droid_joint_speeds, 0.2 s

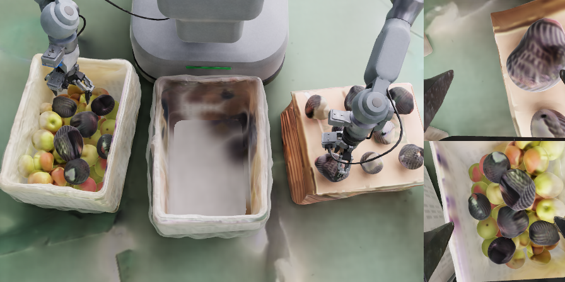R joints -162 29 119 139 135 -42 50, 270 -408 430, 36 -6 -93, -27 -96 -4, 101. L joints 50 -11 -6 -105 8 10 64, 428 399 330, 28 -12 -95, -95 13 -29, 101. Camera 933 -4 1924, -34 1 -94, -2 100 2

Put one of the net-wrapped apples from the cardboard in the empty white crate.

[0.00, 0.00, 0.00, 0.00, 0.00, 0.00, 0.00, 0.00, -0.07, 0.01, 0.10, -0.07, 0.25, -0.19, 0.16, 0.00]
